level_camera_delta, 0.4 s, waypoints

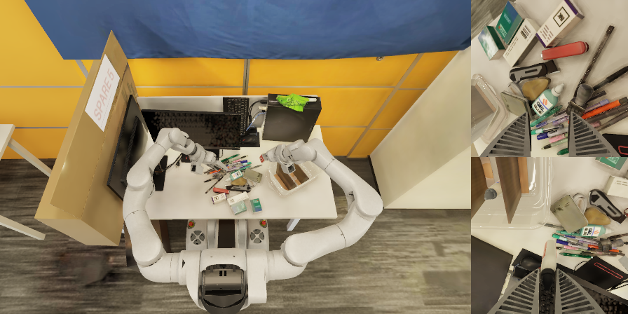R 171 1237 711, -28 85 45, -85 1 -53, 19. L -63 1363 695, 55 83 2, -80 52 31, 54. Camera 1473, 1 87 49, 100 -1 0

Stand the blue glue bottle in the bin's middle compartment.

R595491485485502491496 L532512507525544512501
